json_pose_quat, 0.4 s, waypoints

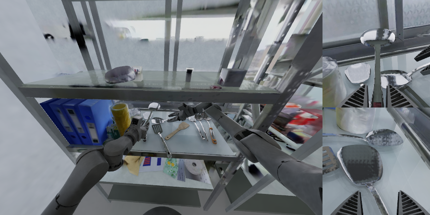R 719 -60 39, 33 75 -57, 94 -25 22, 55. L 559 124 121, 93 -19 -33, -24 -96 -13, 26. Base. Camera 51 22 541, 87 -1 -50, -1 -100 1
{"right": {"position": [0.719, -0.060, 0.039], "rotation": [0.198, -0.672, -0.579, -0.417], "gripper": 0.055}, "left": {"position": [0.559, 0.124, 0.121], "rotation": [0.017, 0.804, -0.137, 0.578], "gripper": 0.026}, "base": [0.000, 0.000, 0.000]}

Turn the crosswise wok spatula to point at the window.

{"right": {"position": [0.726, -0.055, 0.024], "rotation": [0.197, -0.671, -0.579, -0.419]}, "left": {"rotation": [0.017, 0.805, -0.137, 0.578], "gripper": 0.000}}
